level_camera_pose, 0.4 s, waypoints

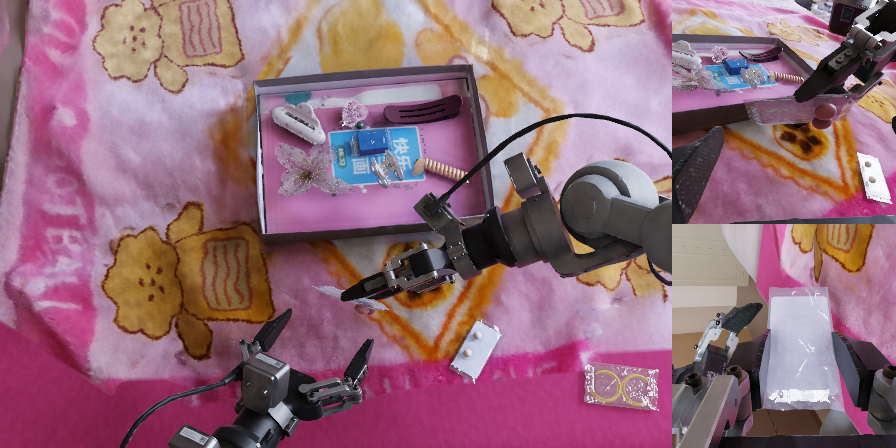R 24 921 244, -87 43 -25, 39 90 20, 42. L -4 903 208, 50 34 80, 86 -32 -40, 100. Camera 1055, 0 94 34, 100 0 0
R506730311413543475539590520042 L499726302550534580586468460100

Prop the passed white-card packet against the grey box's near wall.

R506730312413544477541590517036 L500726302550534580586468460100
